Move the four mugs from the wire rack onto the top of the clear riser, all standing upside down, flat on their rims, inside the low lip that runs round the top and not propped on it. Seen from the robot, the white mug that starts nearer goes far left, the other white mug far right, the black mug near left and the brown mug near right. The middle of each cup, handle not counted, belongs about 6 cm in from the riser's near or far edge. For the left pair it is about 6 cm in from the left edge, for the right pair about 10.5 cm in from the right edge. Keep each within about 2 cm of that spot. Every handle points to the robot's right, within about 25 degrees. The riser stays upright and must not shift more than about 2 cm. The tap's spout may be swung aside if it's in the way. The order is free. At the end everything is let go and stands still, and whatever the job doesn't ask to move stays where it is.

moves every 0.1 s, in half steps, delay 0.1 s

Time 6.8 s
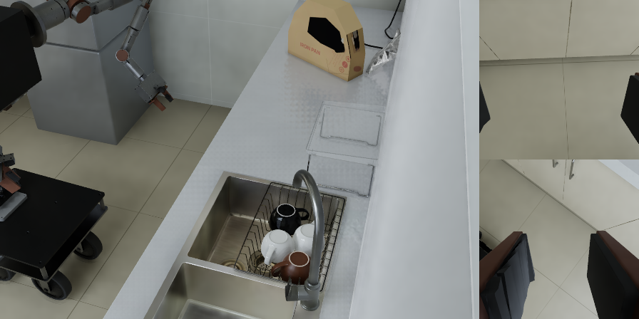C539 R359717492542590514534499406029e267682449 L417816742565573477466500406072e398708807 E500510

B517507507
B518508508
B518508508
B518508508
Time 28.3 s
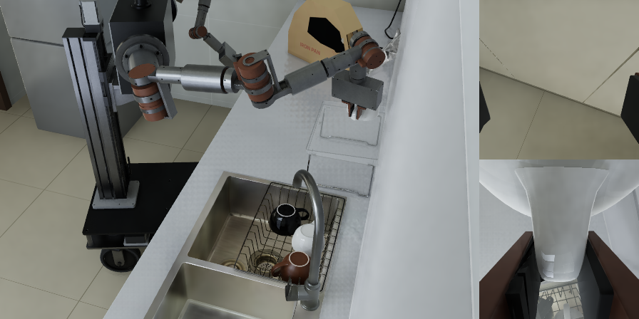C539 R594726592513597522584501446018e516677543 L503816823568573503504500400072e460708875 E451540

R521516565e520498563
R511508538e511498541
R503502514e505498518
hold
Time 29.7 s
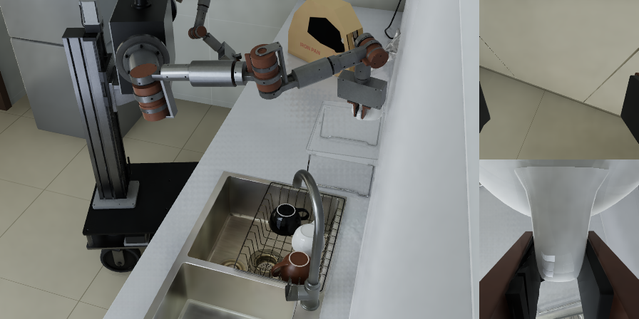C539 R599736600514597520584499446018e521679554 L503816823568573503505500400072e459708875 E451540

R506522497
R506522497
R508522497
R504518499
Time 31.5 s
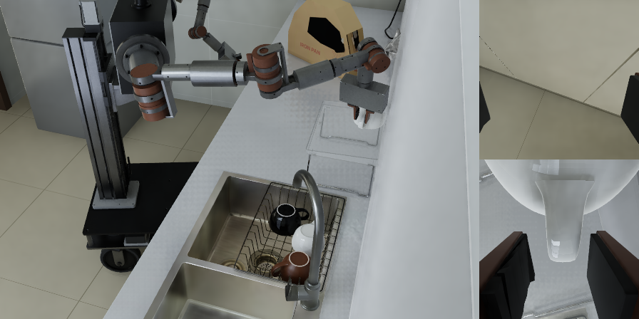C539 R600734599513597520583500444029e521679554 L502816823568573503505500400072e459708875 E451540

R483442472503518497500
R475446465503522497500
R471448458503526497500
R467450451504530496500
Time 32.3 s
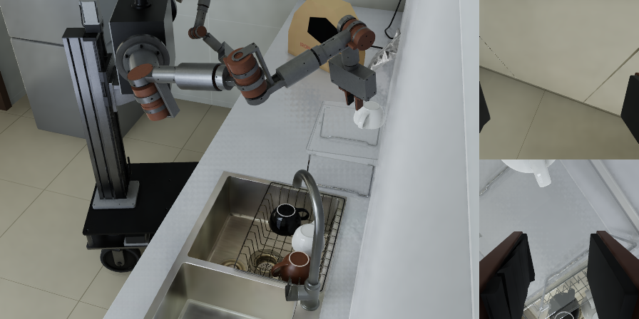C539 R587711581525596517558499419029e509669531 L503816823568573503505500400072e459708875 E451540

R468432441501512499500
R466430440500506497500
R465430441501506499500
R466430440501506499500
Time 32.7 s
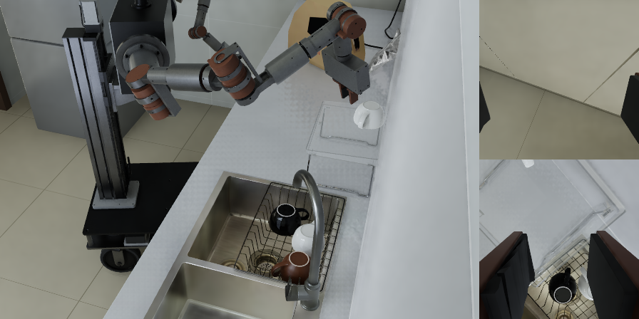C539 R579697568526595515552500415029e502664524 L503816823568573503505500400072e459708875 E451540

R482460466
R498488493
hold
hold
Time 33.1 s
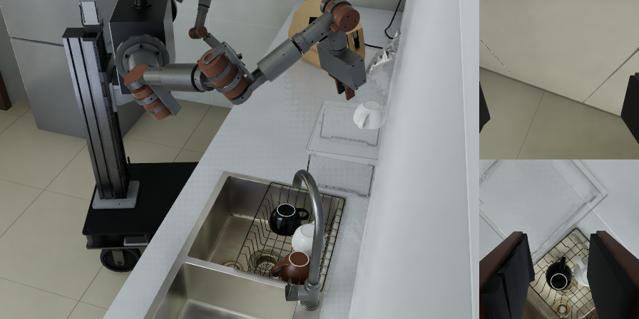C539 R576692563527595515551499414029e498663521 L503816823568573503504500400072e460708875 E451540

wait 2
R503510494499502499500e497504494
R509542476497508497500e490518476
R512582453493512496500e479538455
R504620435491514495500e466554437
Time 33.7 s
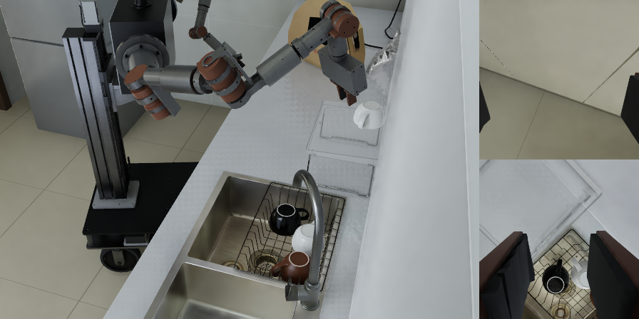C539 R578698559530595513548497412029e497665518 L503816823568573503504500400072e460708875 E451540

R490650427493514496500e447562425
R467672427494514497500e433564422
R439680436497512497500e418564421
R410678452501508501500e409556430
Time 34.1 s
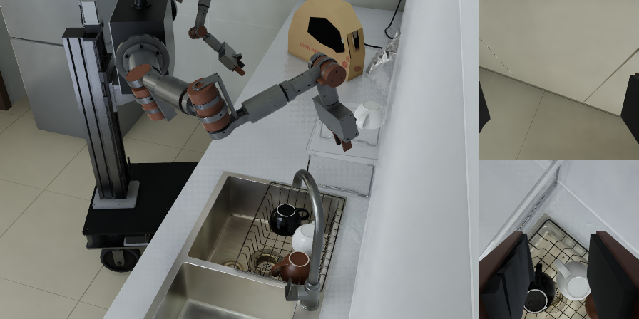C539 R575730546535593505538490408029e485678503 L503816823568573503504500400072e460708875 E451540

R391664473504506504500e405546440
R382640490509506505500e410534452
R387612499511504505500e416524464
R404580508509502505500e433516474
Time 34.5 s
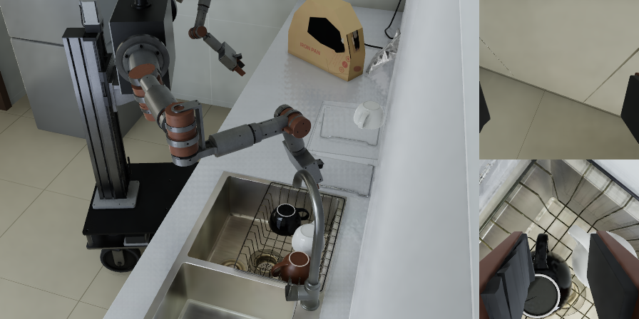C539 R550766542534594509534497406029e465688490 L503816823568573503504500400072e460708875 E451540

R441542504506504503500e460506487
R476514499e484500496
hold
hold
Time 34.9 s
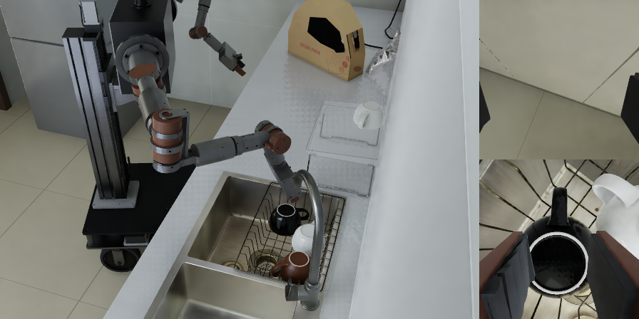C539 R542772542533594511533499406029e458689488 L503816823568573503504500400072e460708875 E451540

hold
hold
R509508503500500503500
R516518504499502504500
R516520504
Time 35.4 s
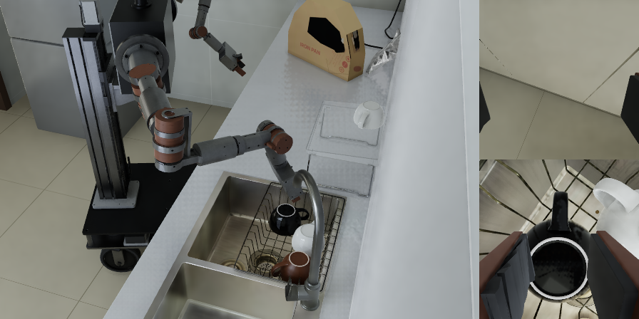C539 R544773543532594511532500405029e461689489 L503816823568573503504500400072e460708875 E451540

R516520504499502504500
R516520504
R517520505499500504500
R514522505499502504500
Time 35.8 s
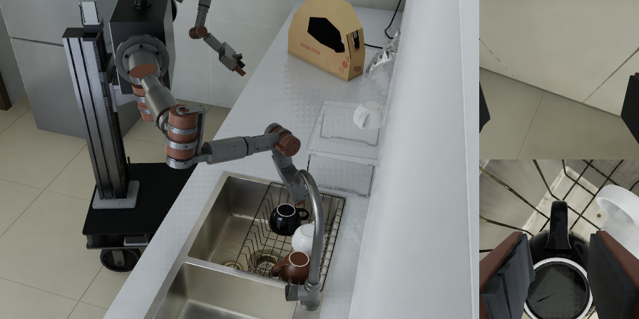C539 R548778544530595509531500405029e467688491 L503816823568573503504500400072e460708875 E451540

R516520507499502504500
R516520504
R517520505499502504500
R514520505
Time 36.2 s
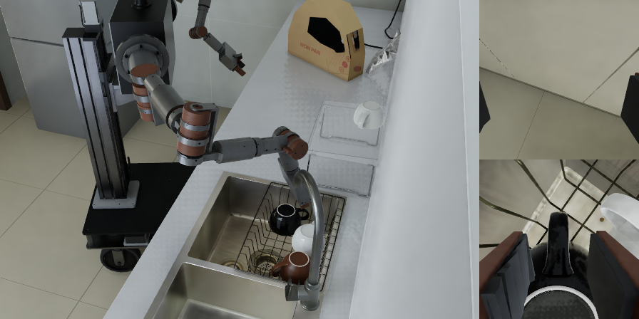C539 R551782545527596508530500404029e473688494 L503816823568573503504500400072e460708875 E451540

R514520505499502501500
R513522504499502504500
R510522504
R506522503
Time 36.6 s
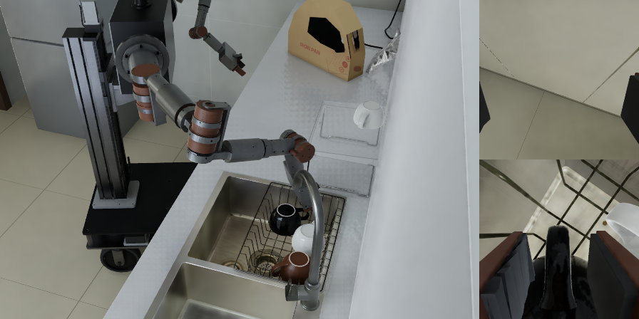C539 R555787546525597507528500404029e478689496 L503816823568573503504500400072e460708875 E451540

R504522501
R504522501
R503524500
R500520500
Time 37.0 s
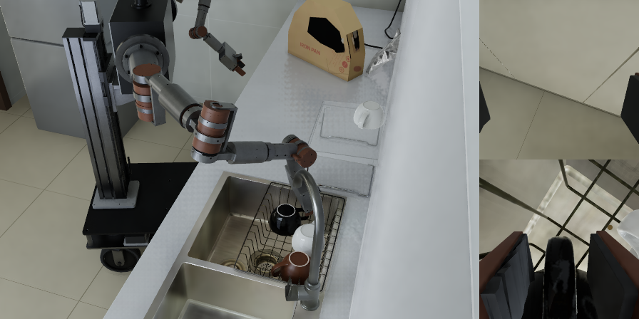C539 R556792546525597507528500404029e481690497 L503816823568573503504500400072e460708875 E451540

R500516500
R501510501
R501506501
R501502499500500500472
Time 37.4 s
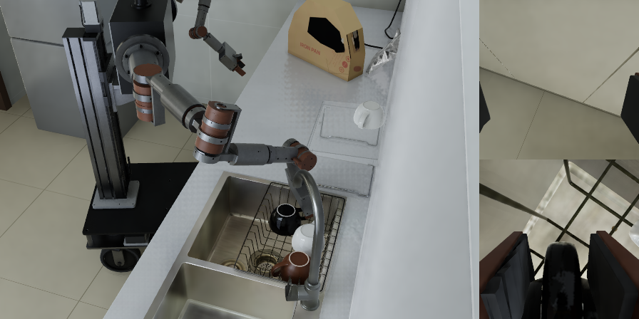C539 R556795547525597508528500404029e482691498 L503816823568573503504500400072e460708875 E451540

R499500499500500500472
R500500500500500500484
R500500500500500500484
R500498500500500500484
R500468497
R498438496
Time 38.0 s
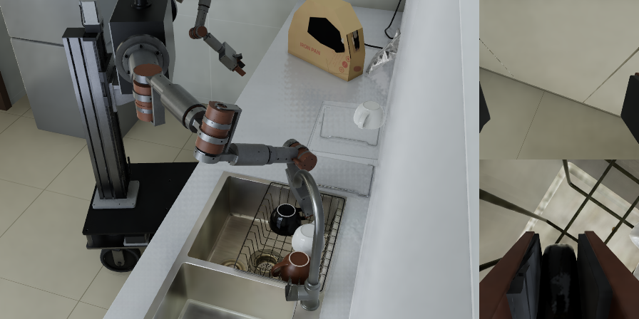C539 R555793545524597506528499404017e481690498 L503816823568573503504500400072e460708875 E451540

R500426492
R498424487
R497426483500506497490
R495426482500512497490
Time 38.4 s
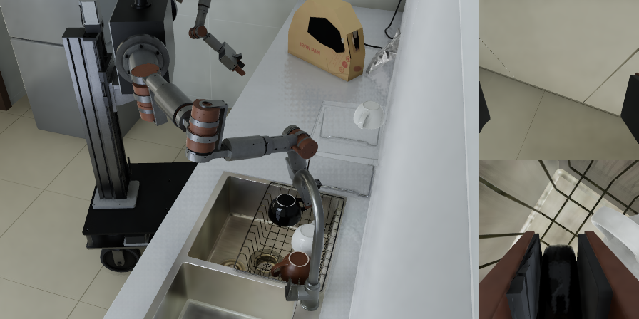C539 R554778543524597506526500403017e476688495 L503816823568573503504500400072e460708875 E451540

R493426482501518499490
R491426483501524499490
R491428489499530499490
R493428493499534499490
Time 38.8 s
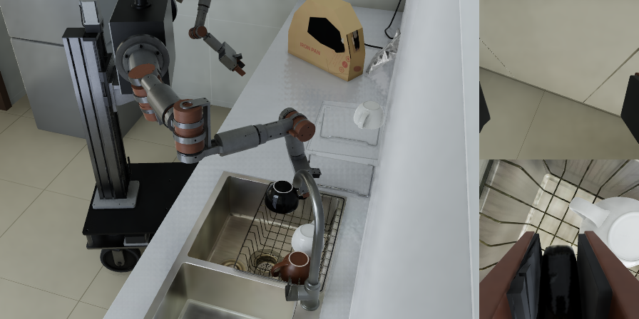C539 R551762539525597501507499400017e471686493 L503816823568573503504500400072e460708875 E451540

R496426496501534499490
R496426496501534499490
R497428497500534497490
R499428499500534497490
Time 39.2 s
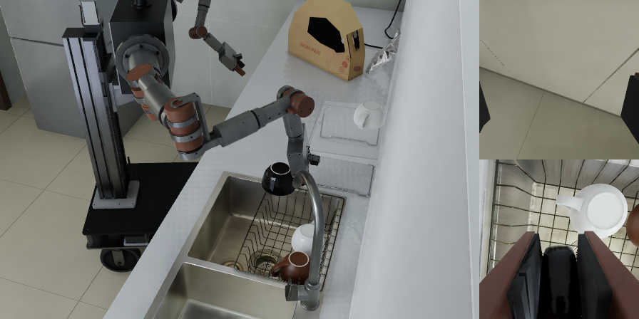C539 R550747538524597494479499402017e472683494 L503816823568573503504500400072e460708875 E451540

R497428497500534497490
R497428497500534497490
R500456500500518500490
R503488503
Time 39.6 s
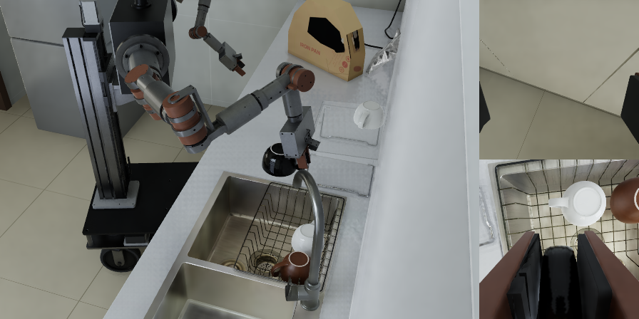C539 R549734537523597489459500409017e474680495 L503816823568573503504500400072e460708875 E451540

hold
hold
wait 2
R504496501e503498503
R516490504500508500490e516492510
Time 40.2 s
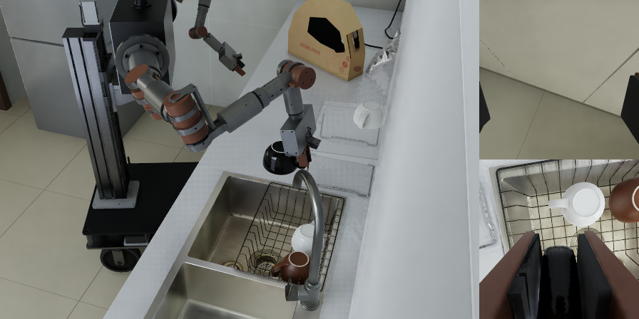C539 R549734537523597489459499409017e476679497 L503816823568573503504500400072e460708875 E451540

R530484509501520499490e532484522
R544478517501526499490e546478533
R554472524500532500490e560472547
R560470535501538499490e569470558
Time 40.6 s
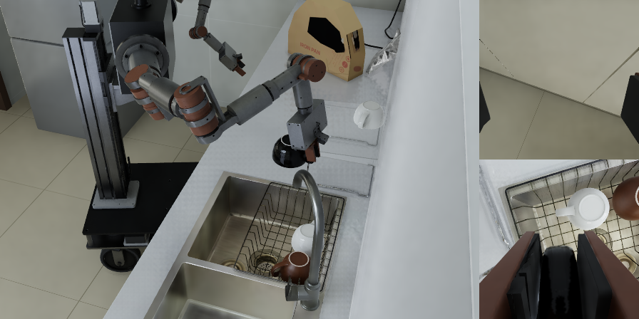C539 R558729540521597485441500419017e485675504 L503816823568573503504500400072e460708875 E451540

R565470548501544499490e574470570
R565472562503548500490e581470586
R563474573503548500490e577476596
R557478588501550499490e576478609
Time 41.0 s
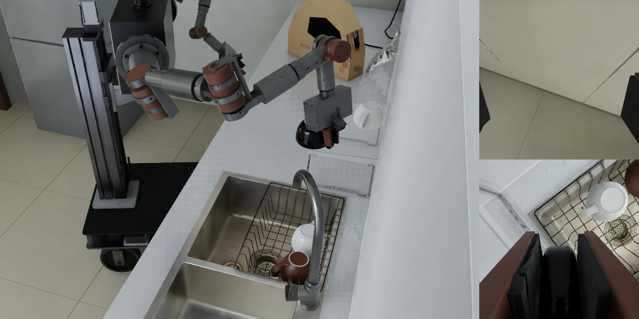C539 R572723552515597480415502447017e500669521 L503816823568573503504500400072e460708875 E451540

R549486599501552499490e569484616
R539492604503552500490e564490622
R529500605501552501490e552496622
R515506609500550503490e543500623
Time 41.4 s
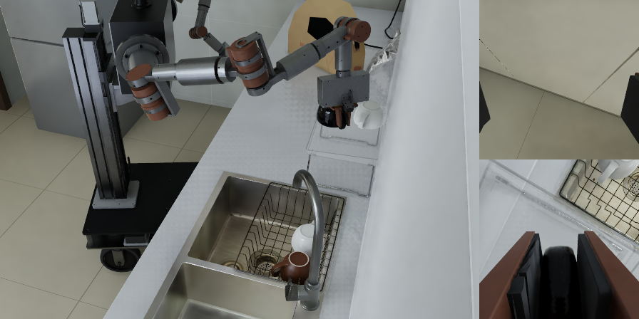C539 R581722573506597477401503487017e514667545 L503816823568573503504500400072e460708875 E451540

R505510610500546503490e533504619
R497514602499542501490e522506610
R489516589497538503490e515508597
R485516580499532504490e509510589
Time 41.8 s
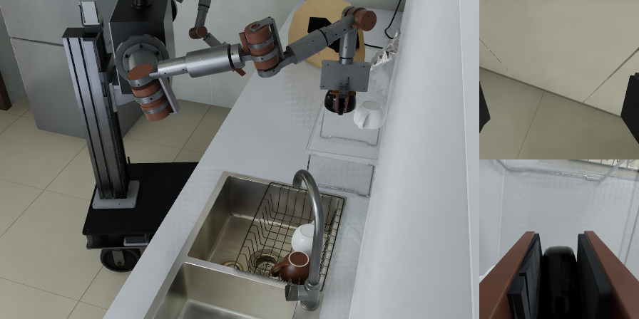C539 R580724594496597476402501521017e520668568 L503816823568573503504500400072e460708875 E451540

R486514564497526503490e504510571
R487512546497518503490e501508554
R491508527499510501490e501504528
R497502511e499500513
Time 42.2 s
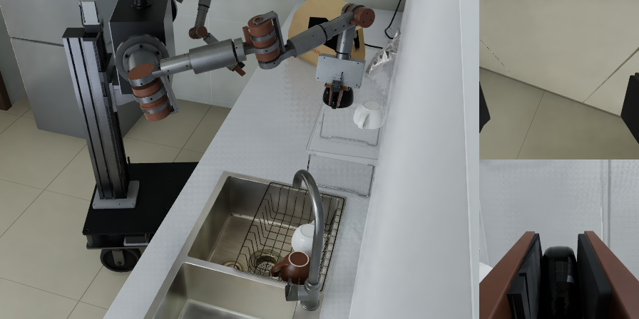C539 R577727605491597476406500535017e521670580 L503816823568573503504500400072e460708875 E451540

hold
hold
hold
hold
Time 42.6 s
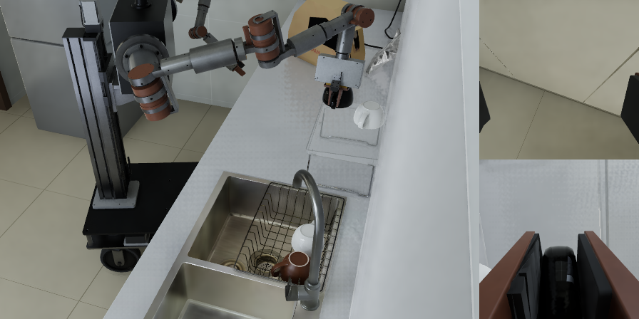C539 R577727605490596475407500536017e521670581 L503816823568573503504500400072e460708875 E451540

R500508497
R501518496
R500524494
R500524494
R500524494
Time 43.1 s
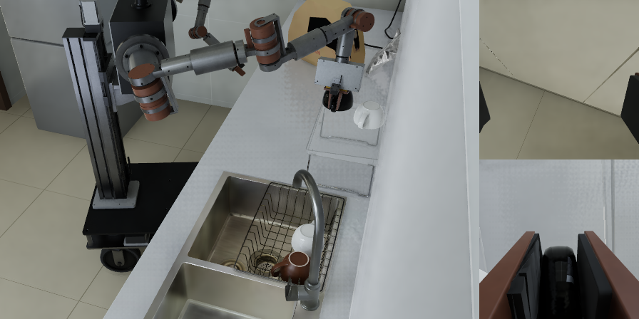C539 R578732604491597476407500536017e522672579 L503816823568573503504500400072e460708875 E451540

R500524494
R500524497
R499524499
R499524499
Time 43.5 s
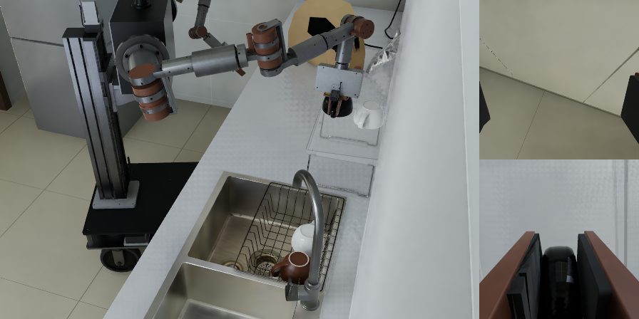C539 R578736603491597476407500536017e522675577 L503816823568573503504500400072e460708875 E451540

R499522499
R500518500
R500516500
R500510500
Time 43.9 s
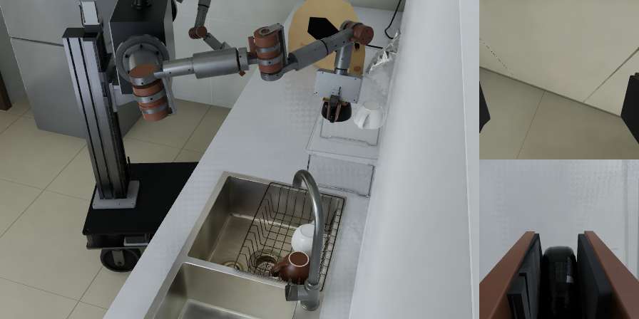C539 R578741603490596475407500536017e523677575 L503816823568573503504500400072e460708875 E451540

R499508499
R500504500501500501514
R501500499501500501512
hold
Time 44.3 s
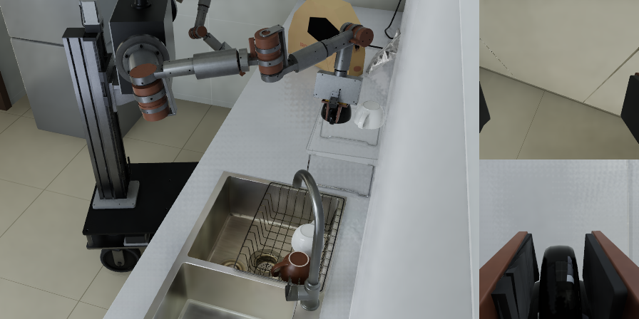C539 R578742603490597476407499536030e523678575 L503816823568573503504500400072e460708875 E451540

hold
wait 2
R500472497
R498442493
R495432485
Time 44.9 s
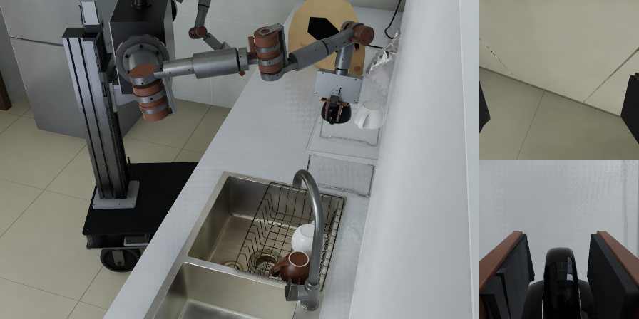C539 R577736602490597476407499536029e522675575 L503816823568573503504500400072e460708875 E451540

R495434473
R491434458499502499500
R485434447
R483434437
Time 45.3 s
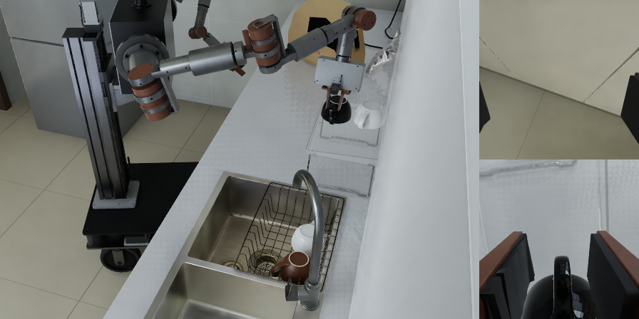C539 R575722594490596476407499537029e520668570 L503816823568573503505500400072e460708875 E451540

R480432431499502501500
R479432430
R477432431
R477432431499502499500
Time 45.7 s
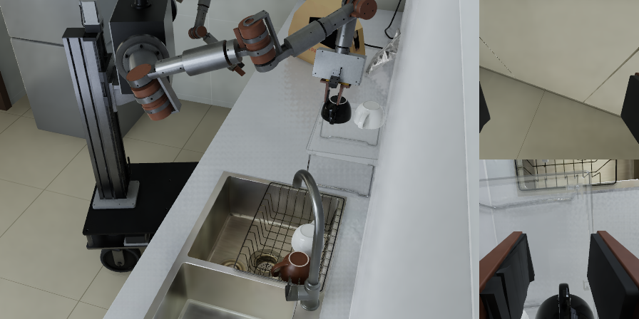C539 R570708579488596475407498537029e516661560 L503816823568573503505500400072e460708875 E451540

R477432431
R486460462
R498490490e493486499
Re497490506
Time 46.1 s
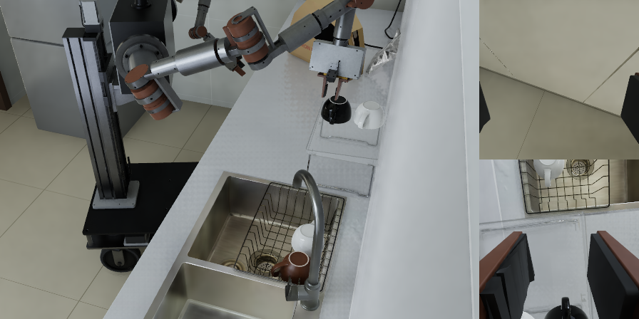C539 R567700570489596475407499538029e512656553 L503816823568573503504500400072e460708875 E451540

hold
hold
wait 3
R509532481497502500500e505514489
R528618433494502500500e510558443
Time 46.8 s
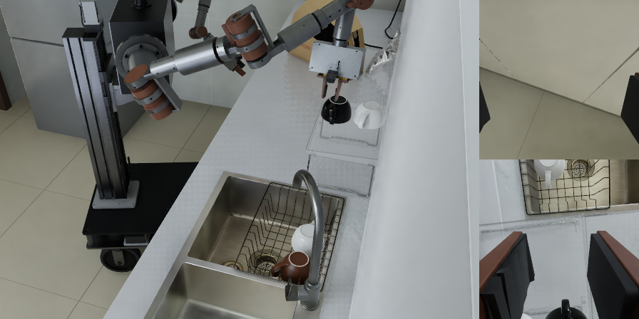C539 R568702569489596474408500538029e512660548 L503816823568573503504500400072e460708875 E451540

R528714378493504502500e506608392
R495776340492506503500e484634360
R447782341493504507500e458626359
R416736366497502509500e443598381
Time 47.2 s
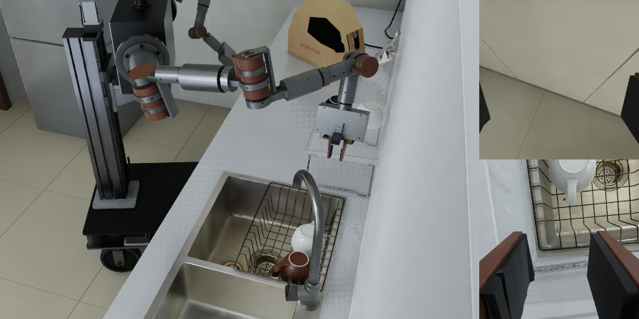C539 R569754541489594469408502539029e510678529 L502816823568573503505500400072e460708875 E451540

R426646415499502507500e453558424
R463554464e480522472
R493510493
R500500500
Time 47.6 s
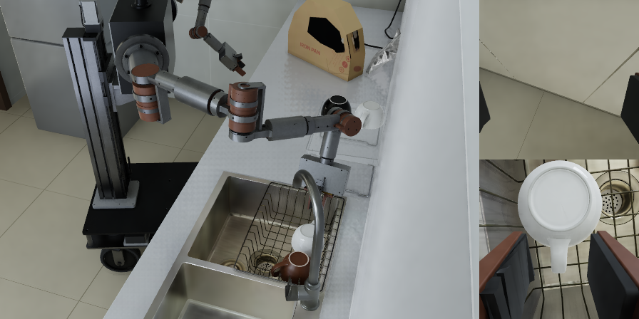C539 R559773528485594469409499541029e502688516 L503816823568573503504500400072e461708875 E451540

hold
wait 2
R502510504503500500500
R504522507506502497500
R502516504
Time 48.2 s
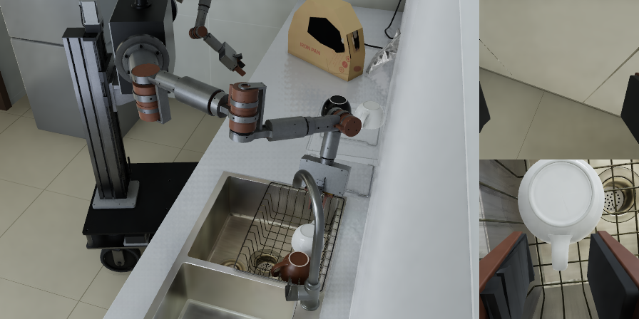C539 R560775530487595470409500541029e503689516 L503816823568573503504500400072e460708875 E451540

R499516504503500500500
R502522507504500498500
R500514503
R502516504504502498500
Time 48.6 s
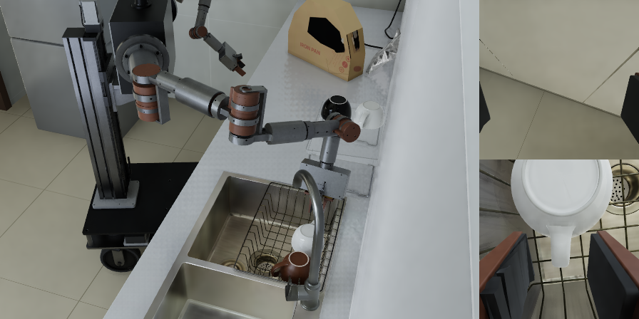C539 R560778530487595472409500541029e503691516 L503816823568573503504500400072e460708875 E451540

R503524506506502497500
R500516503
R502514504503500500500
R502522507504502498500
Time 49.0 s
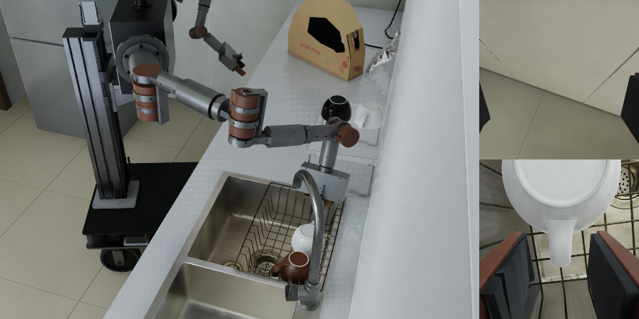C539 R561782532489596476409500542029e502692515 L503816823568573503504500400072e460708875 E451540

R499516504
R500514503503500500500
R503522506
R503526506
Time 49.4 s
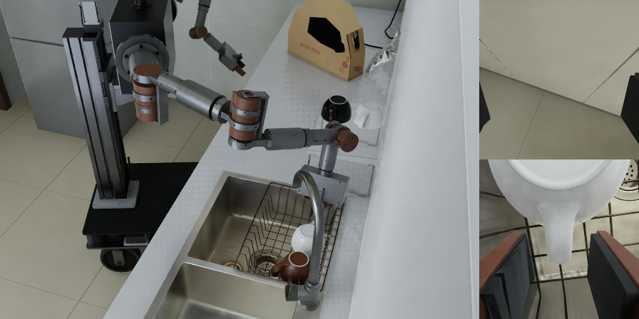C539 R561787533489597478410500543029e503694516 L503816823568573503504500400072e460708875 E451540

R502524504
R500524506
R500524506
R500520503
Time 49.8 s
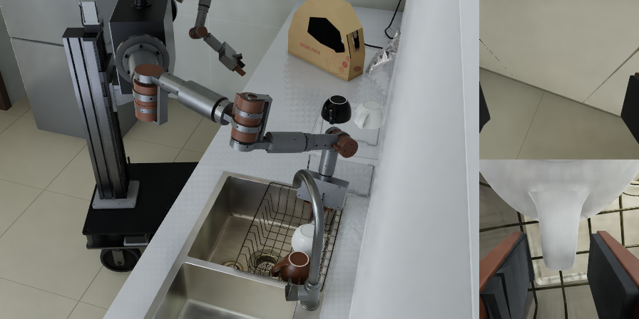C539 R561792534489597478409499542029e504696517 L503816823568573503504500400072e460708875 E451540

R501516501
R500510503
R499506501
R500504500501500499471
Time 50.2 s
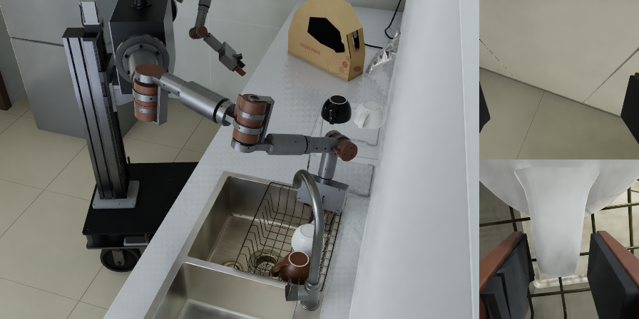C539 R562795535489597478409499542029e504698518 L503816823568573503504500400072e460708875 E451540

R500500500501500499471
R499498499500502500484
R500500500500500500483
R500500500500500500483
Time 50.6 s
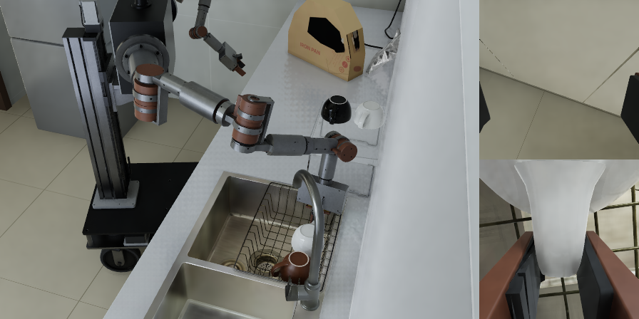C539 R562795534490597478410500543018e504697517 L503816823568573503504500400072e460708875 E451540

R500466500
R500434500
R504424501
R503424500
R501426501500492500490
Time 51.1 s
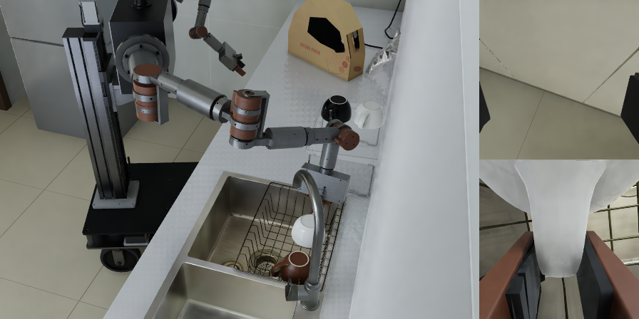C539 R561783534489597478410499543018e503693516 L503816823568573503504500400072e460708875 E451540

R500430503500484500490
R499436507500478497490
R496442507500472497490
R494446506500466500490
